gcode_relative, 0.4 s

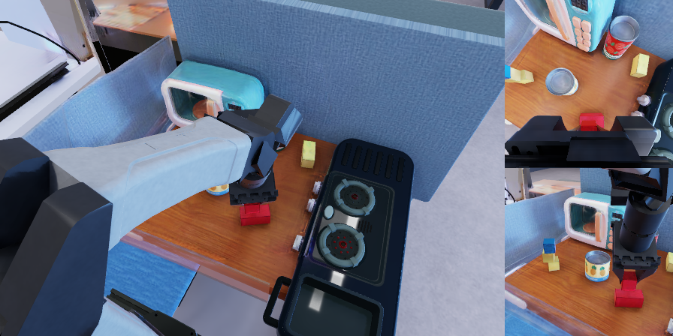R 312 -39 71, 42 22 -88, 48 -88 1, 26. Camera 11 -168 592, 57 24 -79, 39 -92 0

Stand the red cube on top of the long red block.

G91 G1 X1.2 Y-1.5 Z-4.9 A0.0 B0.0 C0.0 S15.3
